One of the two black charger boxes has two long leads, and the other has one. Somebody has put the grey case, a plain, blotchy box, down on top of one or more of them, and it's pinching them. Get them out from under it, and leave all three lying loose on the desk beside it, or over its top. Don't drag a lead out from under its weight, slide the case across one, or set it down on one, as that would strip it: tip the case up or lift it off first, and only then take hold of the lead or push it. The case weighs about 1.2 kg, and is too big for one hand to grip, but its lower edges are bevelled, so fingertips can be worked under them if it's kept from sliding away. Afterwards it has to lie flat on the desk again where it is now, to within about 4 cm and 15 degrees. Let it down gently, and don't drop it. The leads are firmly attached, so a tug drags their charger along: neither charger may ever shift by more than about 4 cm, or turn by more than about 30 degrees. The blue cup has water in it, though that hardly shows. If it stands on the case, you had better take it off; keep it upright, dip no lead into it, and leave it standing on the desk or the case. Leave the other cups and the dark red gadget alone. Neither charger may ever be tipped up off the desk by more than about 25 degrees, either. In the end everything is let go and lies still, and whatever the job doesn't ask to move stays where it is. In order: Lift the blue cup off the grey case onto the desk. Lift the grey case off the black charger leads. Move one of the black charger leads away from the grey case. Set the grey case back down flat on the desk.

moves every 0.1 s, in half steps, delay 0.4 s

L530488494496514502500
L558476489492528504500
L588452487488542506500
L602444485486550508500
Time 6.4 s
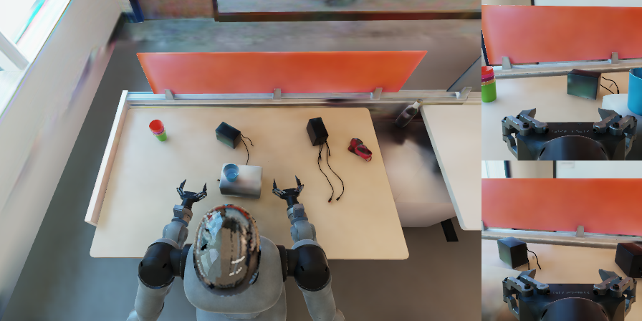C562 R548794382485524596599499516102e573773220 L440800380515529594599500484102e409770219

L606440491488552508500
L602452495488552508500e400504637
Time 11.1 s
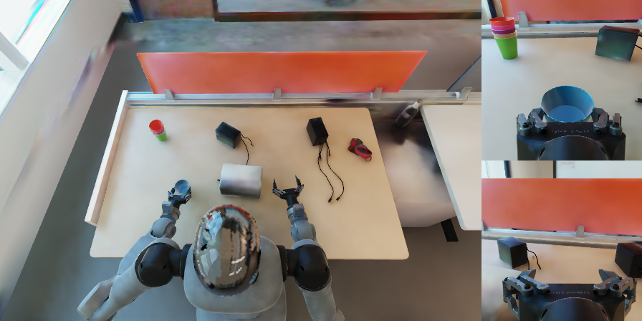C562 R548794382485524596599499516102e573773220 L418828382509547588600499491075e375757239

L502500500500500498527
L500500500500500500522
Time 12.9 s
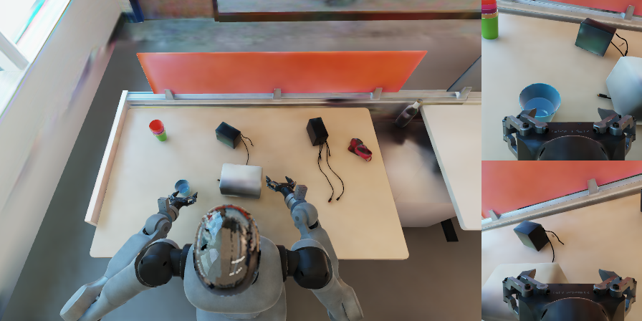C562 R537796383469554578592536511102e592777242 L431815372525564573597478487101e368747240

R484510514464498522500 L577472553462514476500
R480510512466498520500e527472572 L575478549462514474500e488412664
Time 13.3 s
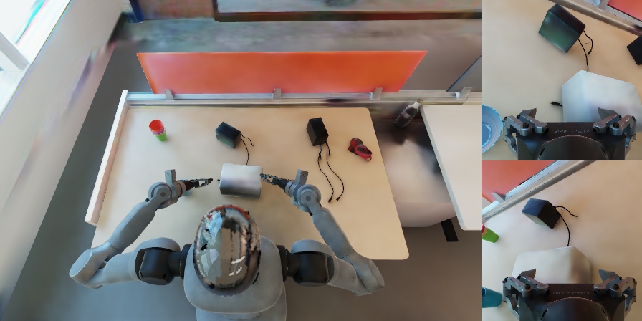C562 R528798383453568557583556501102e609769265 L454803382549571550586451485101e362750272

R458560502 L544560503492502498500
R464550500e500498514 L530556496
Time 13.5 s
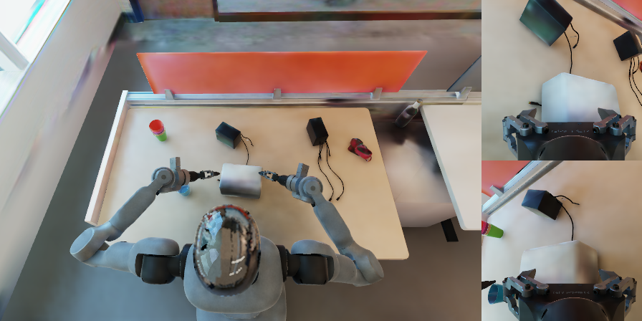C562 R526798383448570549578562496102e610769271 L462800385557572540581443487101e361746285

R484528500e514484512 L514532500
R500512500 L506514496e498492506
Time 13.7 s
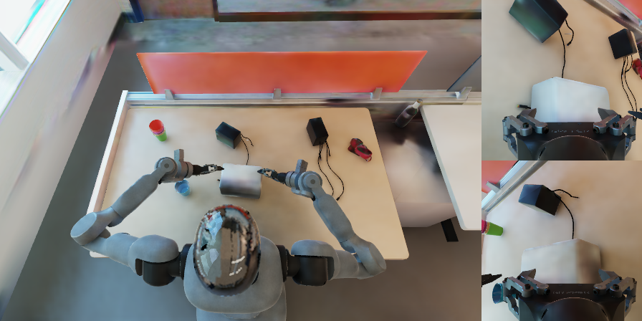C562 R523802385445571543576564491102e612767277 L469801391563571531577437490101e362741299

R502500504 Le494486504
hold
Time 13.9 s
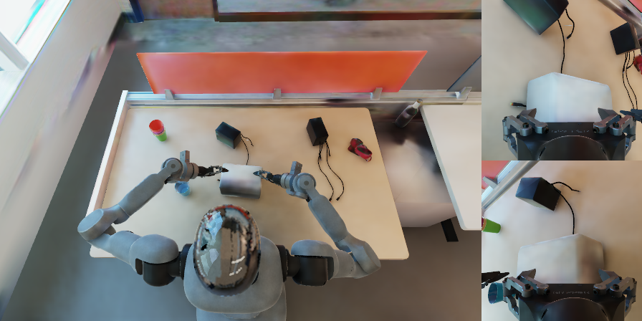C562 R518808385444571543575565491102e610769279 L473807391564572529576436491101e364744302

hold
hold
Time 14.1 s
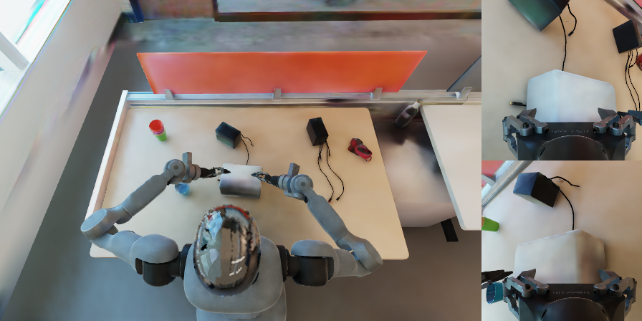C562 R517810385444571543575565491102e611768280 L475809390564572528576436491101e365745303

hold
R484512504502502500500 L518516498502498500500
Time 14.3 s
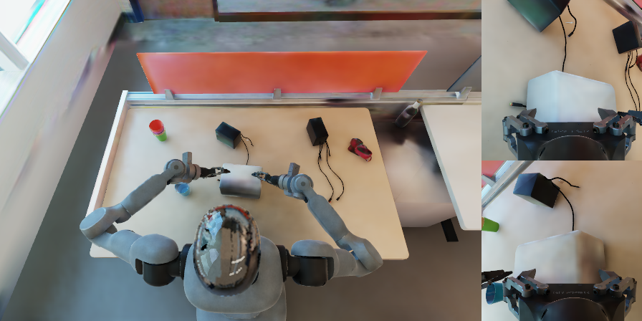C562 R517810385444571543576565491102e611768280 L475809391563572529576436491101e365744303

R464526508 L538532498
R452516499500498504500e498498524 L550522485500502496500
R458498496500498506500e514480528 L542500486500502492500e504494518
R466484494502496508500 L538484486498504490500e498482516
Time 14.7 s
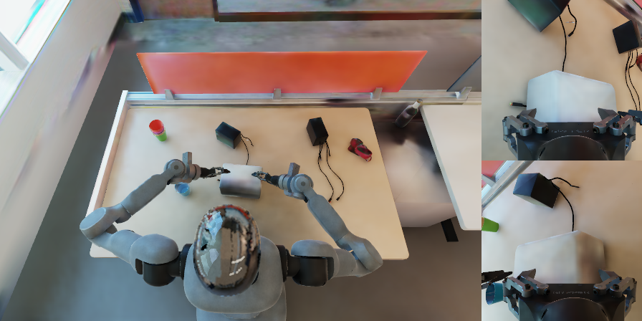C562 R517810385444571543576565491102e611768280 L475809391563572529576436491101e365744303

R454476487500492514500 L550476475498508488500
R448466485500492516500e510484518 L556466473498508486500
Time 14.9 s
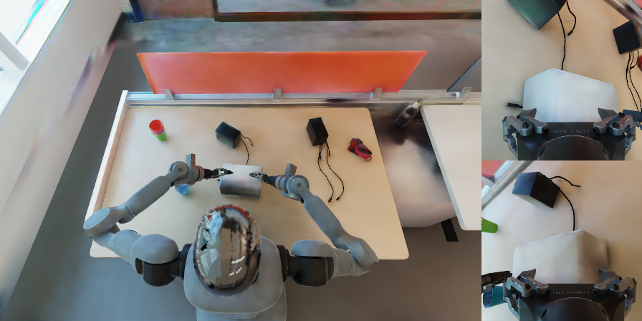C562 R513813386445571544575565491102e609769281 L479813390564571530576436491101e366746304

R442454483500492518500e514478522 L564456471498508484500
R444434477502490516500 L562436465498510484500e496480514
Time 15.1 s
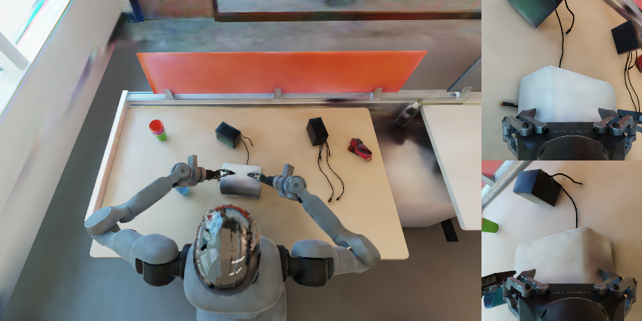C562 R512814387445571544575565490103e610768283 L481813390564570530576435491102e367746305

R446414471502490516500 L558416461500510486500e490468514
R441422435502490514500 L553424423502512486500
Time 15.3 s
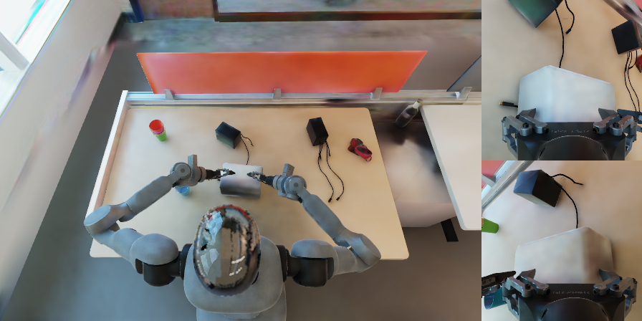C562 R512814387445570544575565490103e611767284 L481813391564571530575435492102e366745306

R443444401502490514500e532468468 L549444385500512486500
R440466371500490512500e535462450 L544464355496514488500
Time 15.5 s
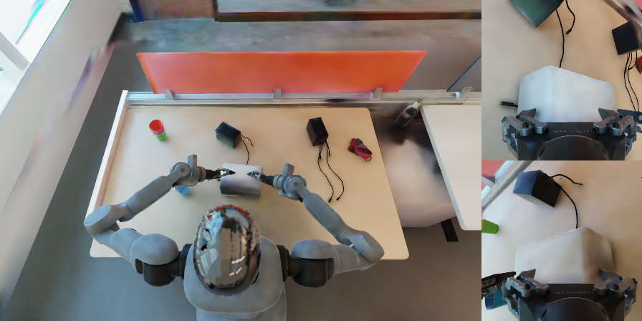C562 R512813387444571544575565489103e613764286 L481812390564571530575434493102e366744306

R444468367500490512500 L544466353496512486500
R444466369500490512500 L542464359498512486500
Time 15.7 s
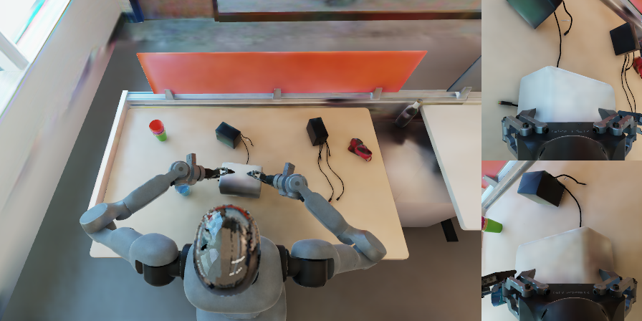C562 R511808385444570544574566490103e615762285 L480808389564570530575434493102e364740306

R444468371498490512500 L540464360498512488500
R449468391498492514500 L543464381500510488500
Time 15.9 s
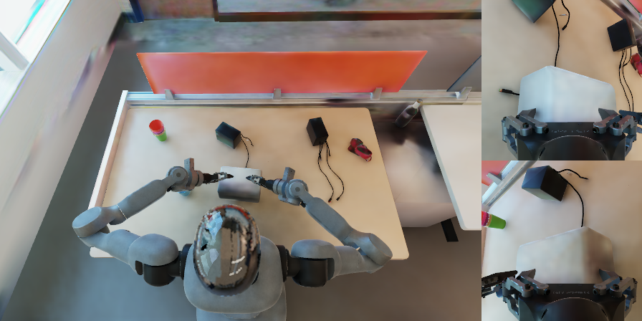C562 R510807376444570544574566490103e618759282 L479807380564571530575435493102e360736301

R453468411500492514500 L543464401498510486500
R457468444500492512500e502494478 L547462435498510486500
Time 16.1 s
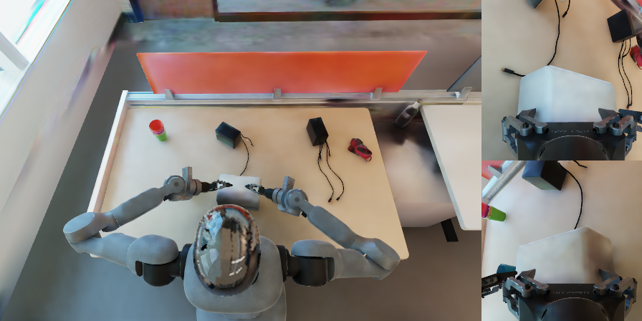C562 R509807365444571543575566490103e622754276 L478807369564571529575434493102e357731295

R458466468500492512500e496508488 L550464459500510486500
R460464484502494514500 L550464473502508486500
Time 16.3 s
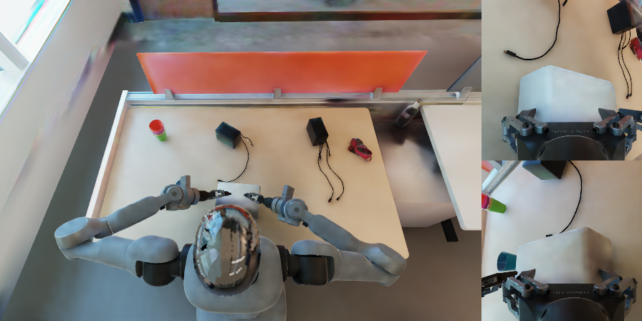C562 R508807355443571542575566490103e624750272 L476807358564571528576435493102e354726290

R460464484502494514500 L550464473500508486500
R458464484502494514500 L550464473500508488500
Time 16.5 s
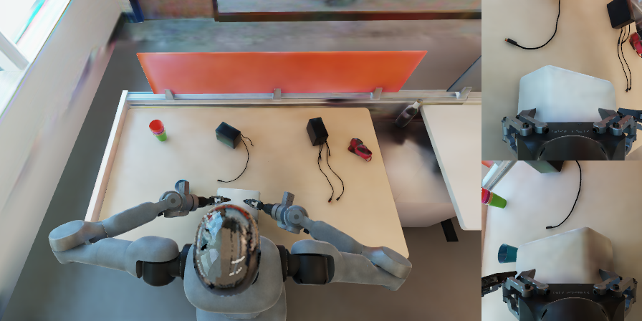C562 R507807349443571541575566490103e626748269 L476807352564572527575435493102e353723287

R460464486502494514500 L550464473500508486500
R460464486502494514500 L550464473500508486500
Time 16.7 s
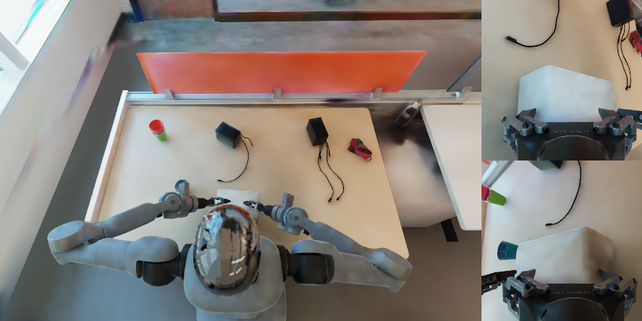C562 R507807348443571541575565490103e626748268 L476807351565572527575435492102e353722286

R460464486502494512500 L550464473500508486500
R460480486502494512500 L550480473500508486500
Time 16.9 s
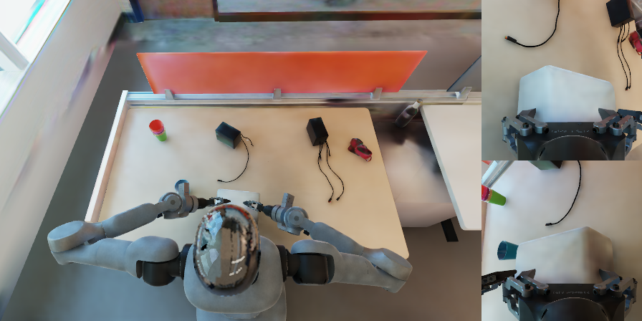C562 R507807348443571541575565490103e626748268 L476807351565571527575435492102e353722286

R460498488504494512500 L552498473500508486500
R462500488502496512500 L546500475498508488500
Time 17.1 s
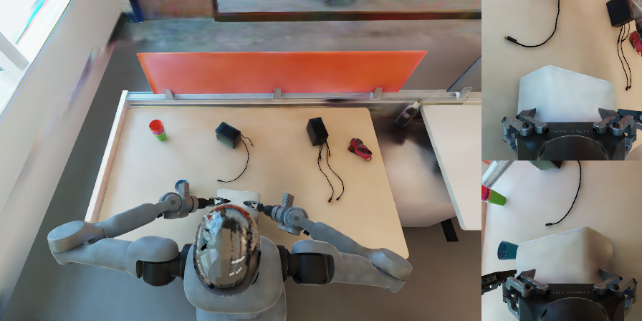C562 R507807348443571541575565490103e625748268 L476807351564572527576435492102e353722286

R466492486500496512500 L542490480498506490500
R470486492500496510500 L536484486500506490500
R476490492500498508500 L530488488500504492500
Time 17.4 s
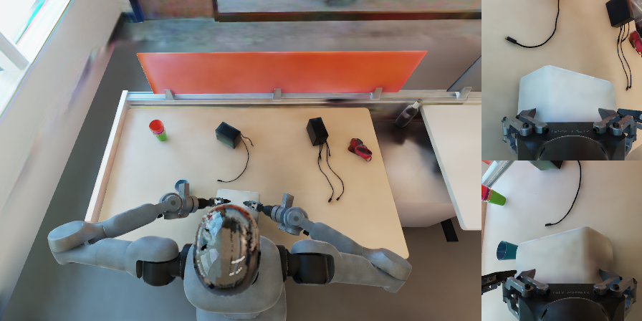C562 R507809348443571541576565491103e625748268 L476809352564571528576435492102e353723287

R486494494500498504500 L516494492502502496500
R498500498500500502500 L504500500502502500500
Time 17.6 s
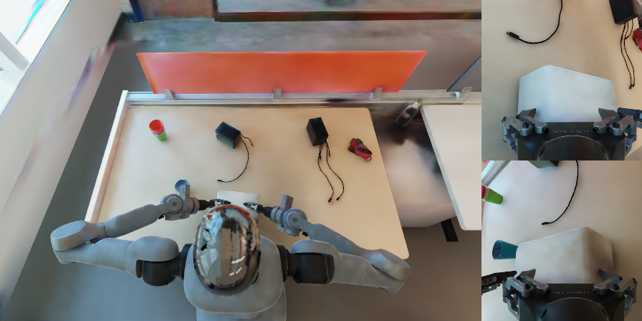C562 R507812348444571541576565491103e625749267 L476812351564572527576435492102e354724287

R514496498500500500500 L486496502502502500500
R530492496 L468492506502500502500
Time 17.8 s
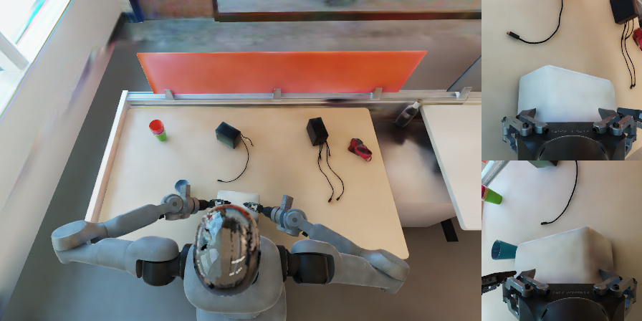C562 R507813348444572541576565491103e625750267 L476812351564572527576435492102e354725287

R544482495 L454482509
R546472493 L456468507
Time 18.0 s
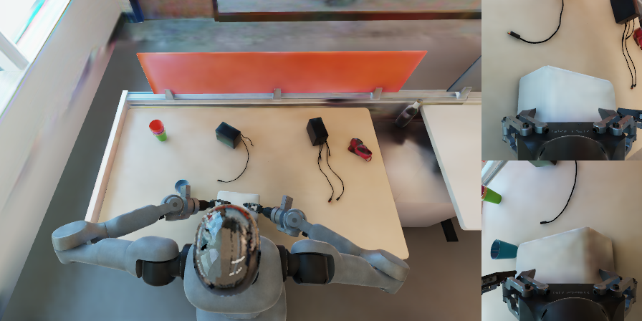C562 R507813348444572541576565491103e625749267 L476813351564572527576435492102e354725287

R528480496 L476476506
R508494496 L496490502
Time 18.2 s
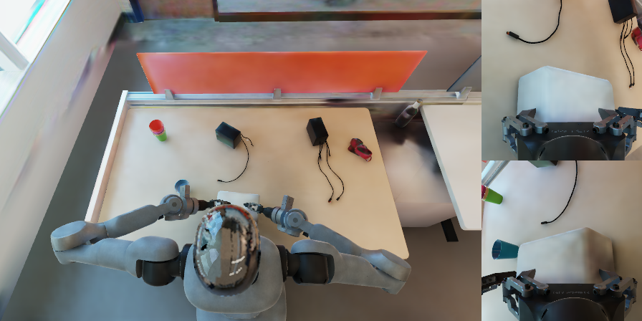C562 R507813348443571541575565491103e625748267 L476812351565571527575435491102e353724287

R498500496 L504496498
R498500496 L504498498
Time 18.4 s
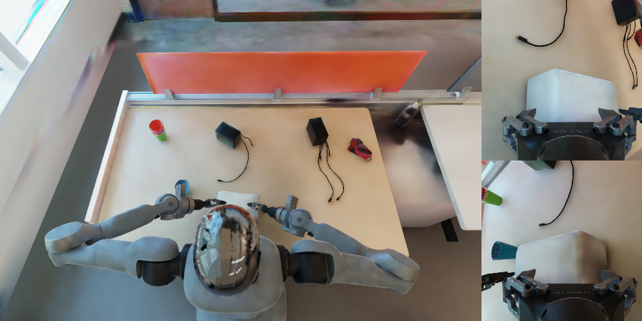C562 R512811347443571541575565491103e628742266 L471812351564572527576436491101e352720285

R498500496 L502498500
R498498496
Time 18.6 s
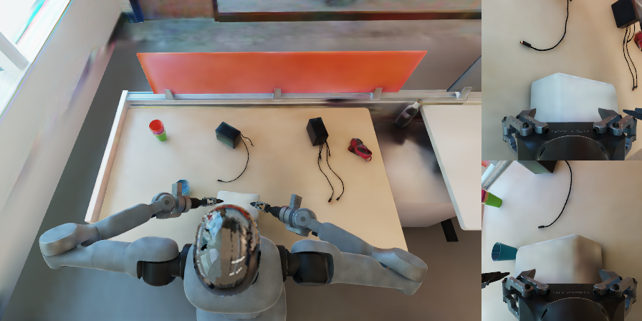C562 R515809347444571541576565491103e631735266 L467809352563572528577436491101e352716283

hold
hold
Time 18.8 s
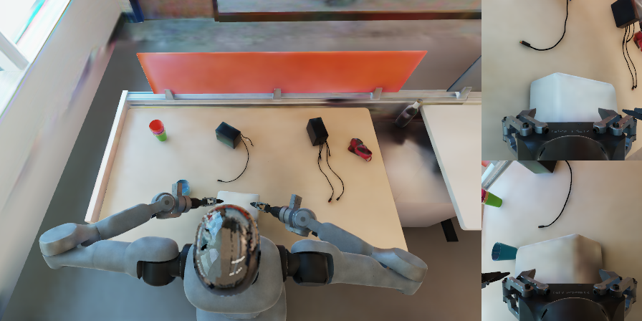C562 R515809347444571541575565491103e631735266 L467809352563572528577436491101e352716283

hold
hold
L498496532500500500460
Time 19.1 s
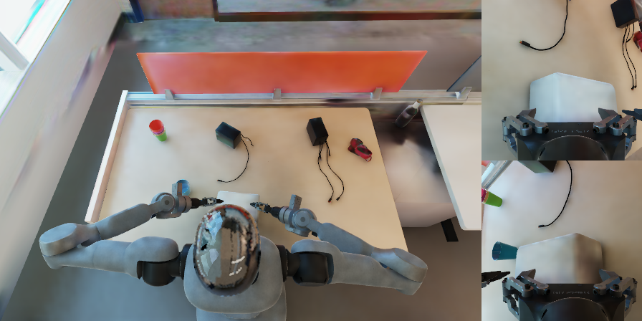C562 R515809347443571541575565491103e631735266 L468809352563572528576436491101e352716283

L497492566500498500460
L487502596506504504460
L485514598508512510468
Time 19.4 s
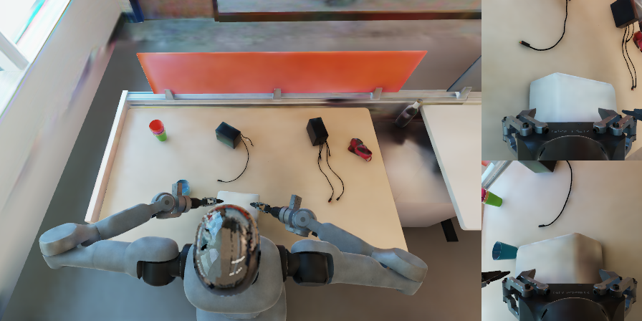C562 R515809347443571541575565491103e631735266 L468809352564572528576436491101e352716283

L485522582514526516479
L487522564522540522489
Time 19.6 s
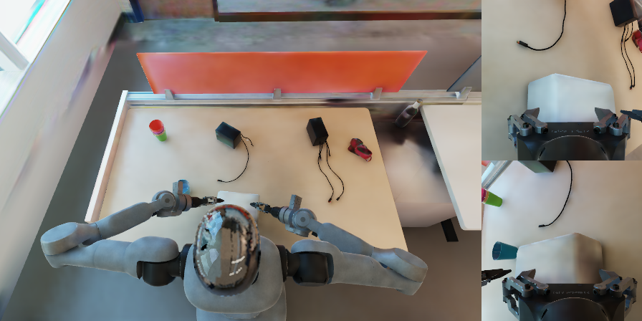C562 R515809347443571541575565491103e631735266 L468808353564572526576436491092e352717283

L489528552522542524500
L495530550522542524500
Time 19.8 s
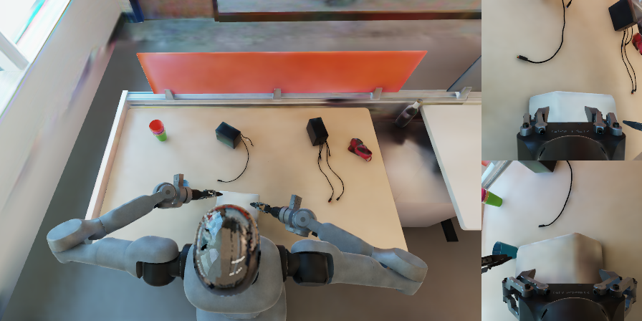C562 R515809347443571541575565491103e631735266 L468808364564573526577437487055e354723289

L489536544522544526500
L488536542522544526500
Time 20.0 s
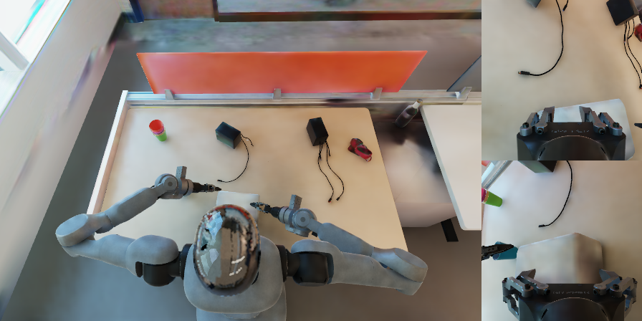C562 R515809347443571541575565491103e631735266 L467810369563574524578442478042e355727293

L488536542520544524500
L491534544520546524500
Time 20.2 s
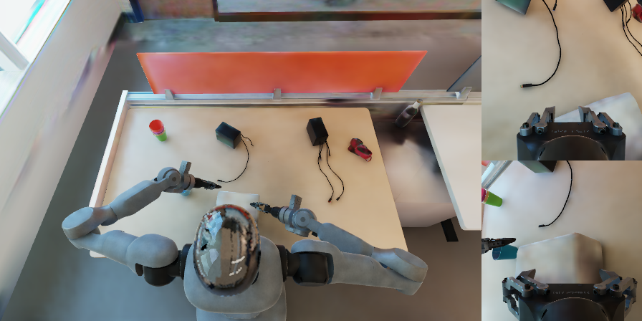C562 R515809347443571541575565491103e631735266 L467813375559578520576453456040e358727302

L489536544522544526500
L490536540522544524500
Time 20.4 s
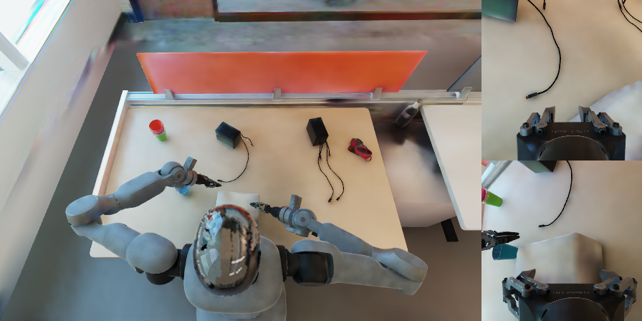C562 R515809347443571541575565491103e631735266 L467816380555582517571464440040e361723311

L494534530518540520500e539464556
L492532526516534520500e539458552
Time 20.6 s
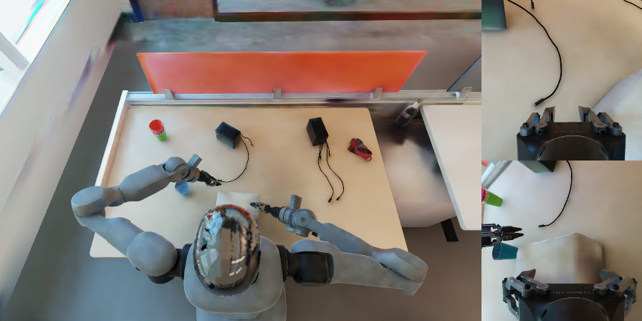C562 R515809347443571541575565491103e631735266 L466819383551585514562475425040e365720318

L490546522510518512500
L494564518502504504500
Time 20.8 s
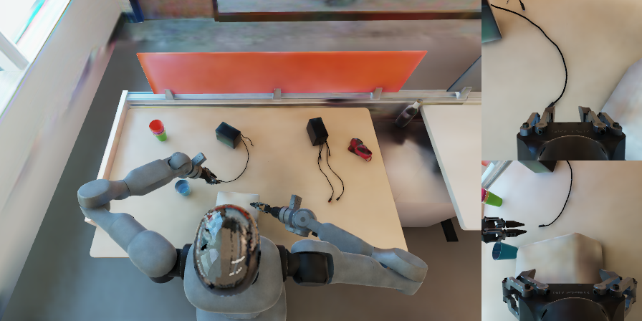C562 R515809347443571541575565491103e631735266 L465823388545588514550487414040e368718324

L488576508
L492568506
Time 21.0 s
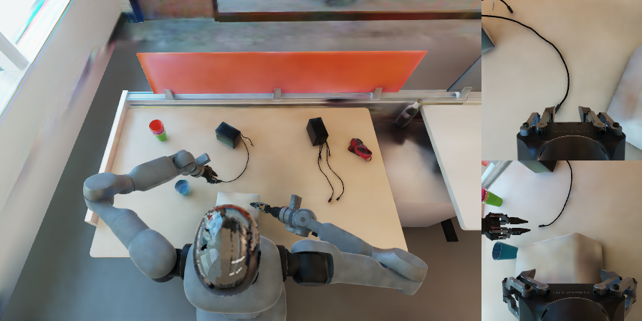C562 R515809347443571541575565491103e631735266 L465826390541590513538496408040e372716330

L492540502e514506512
L492516502e508494508
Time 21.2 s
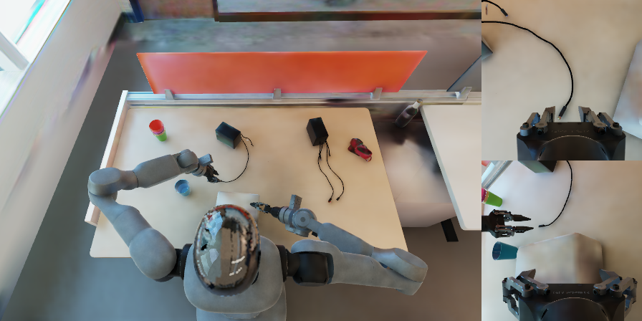C562 R515809347443571541575565491103e631735266 L466830392540591514533500406040e375715333

L496500506
L498500504
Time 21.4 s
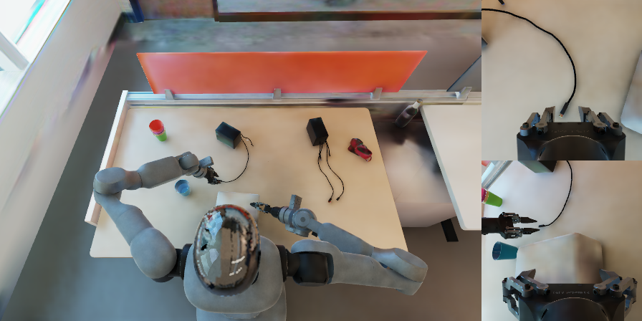C562 R515809347443571541575565491103e631735266 L465837393539591514533500406040e378718335

hold
hold
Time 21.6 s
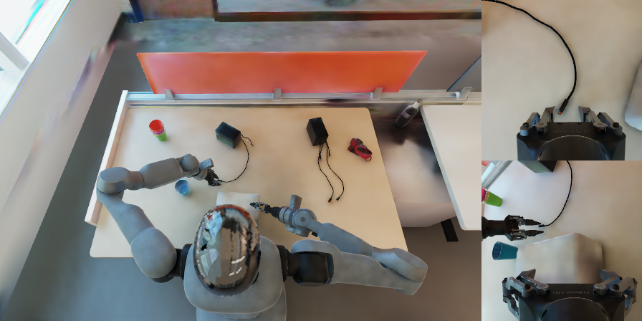C562 R515809347443571541575565491103e631735266 L465841393539591513533500406040e379718336

hold
hold
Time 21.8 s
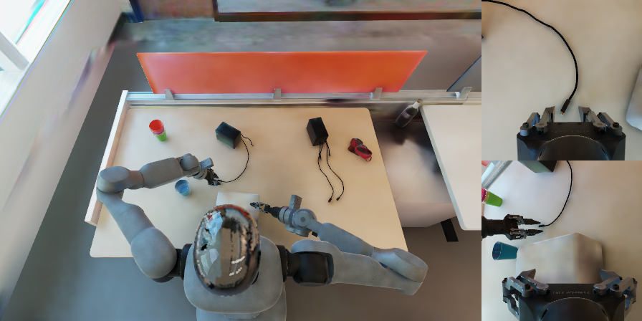C562 R515809347443571541575565491103e631735266 L464841393539591513533500406040e379718336

L500502502500500500460
L500500502500500500460
L500500500500500500472
L500500498500500500491
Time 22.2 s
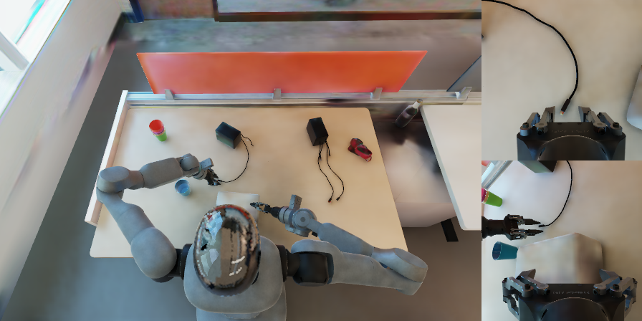C562 R515809347443571541575565491103e631735266 L464841393538591514533500406040e379718336

L500500498500500500492
L500500500500500500492
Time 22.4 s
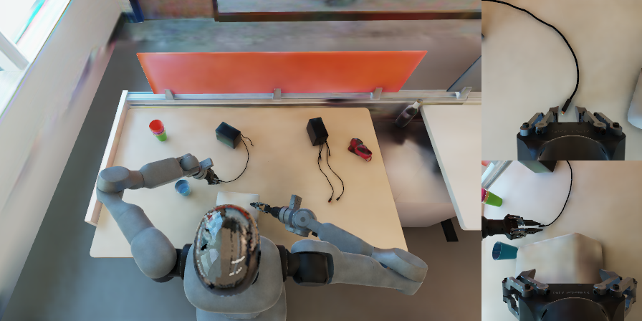C562 R515809347443571541575565491103e631735266 L464841394538591514533500406018e379718336

L468494516500504500492
L438488533500508500492
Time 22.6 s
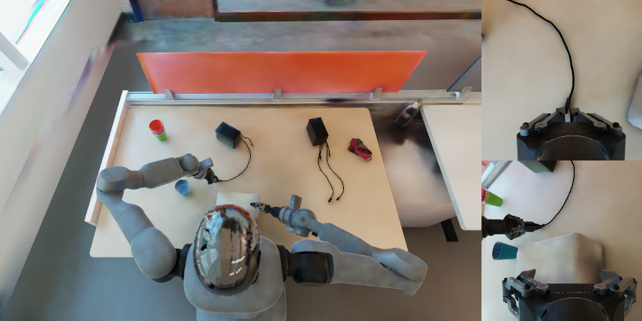C562 R515809347443571541575565491103e631735266 L464841394538591514533500406009e379718337

L407488561502508502492
L403492571502508500492
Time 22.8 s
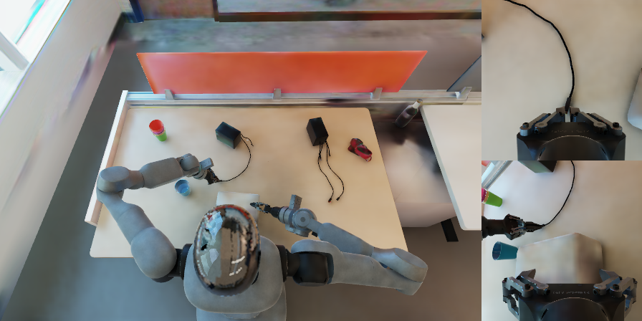C562 R515809347443571541575565491103e631735266 L464841393538591514533500406009e379718337

L401496581502508502492
L403500587502508502492
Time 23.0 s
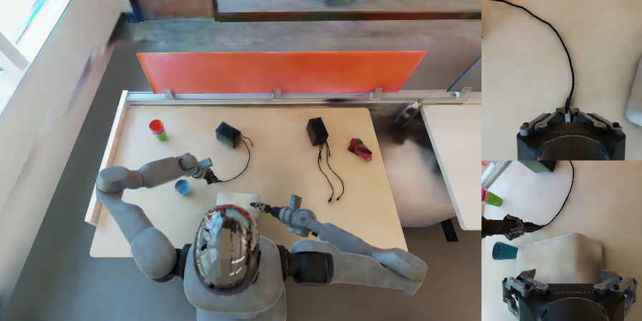C562 R515809347443571541575565491103e631735266 L464841393539591512531499405008e379717336

L417502597502510502492
L417508601502508504492
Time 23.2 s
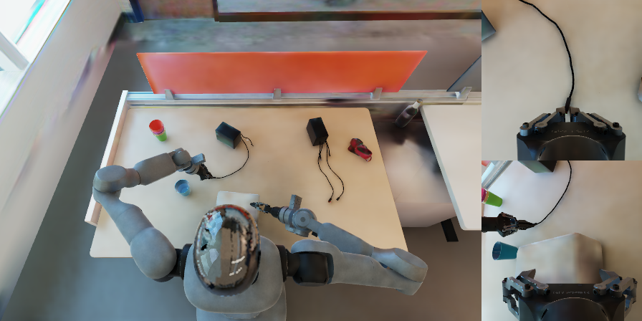C562 R515809347443571541575565491103e631735266 L453839400540591510527499404008e378715336

L431510589502506504492e556544535
L439508575502502502492e556548529
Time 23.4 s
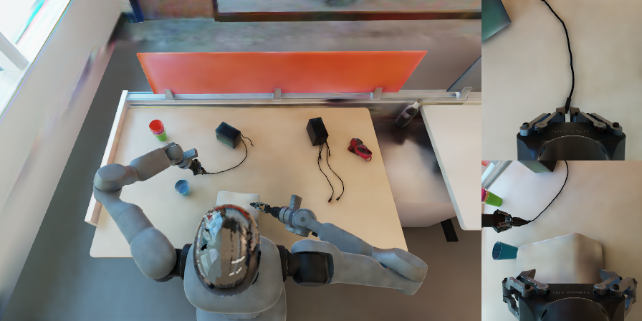C562 R515809347443571541575565491103e631735266 L444839407541591509523499403008e379715337

L467504544
L482500522
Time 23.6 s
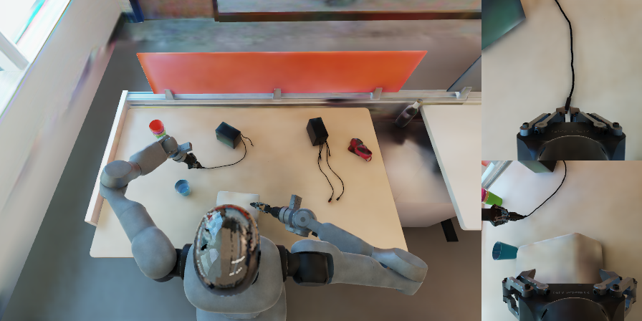C562 R515809347443571541575565491103e631735266 L439839413542591507519499402008e382716340

L496498504
hold
